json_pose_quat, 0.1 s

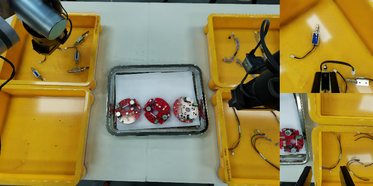R 238 -271 138, -1 0 -100, 4 -100 0, 47. L 467 342 62, 23 33 -91, 82 -58 0, 13. Camera 125 11 589, 29 1 -96, 2 -100 -1
{"right": {"position": [0.238, -0.271, 0.138], "rotation": [0.001, -1.000, -0.019, 0.003], "gripper": 0.047}, "left": {"position": [0.467, 0.342, 0.062], "rotation": [0.097, -0.869, -0.450, -0.182], "gripper": 0.013}}

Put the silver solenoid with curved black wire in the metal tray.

{"right": {"position": [0.238, -0.272, 0.138], "gripper": 0.048}, "left": {"position": [0.466, 0.344, 0.064], "rotation": [0.097, -0.868, -0.452, -0.182], "gripper": 0.000}}
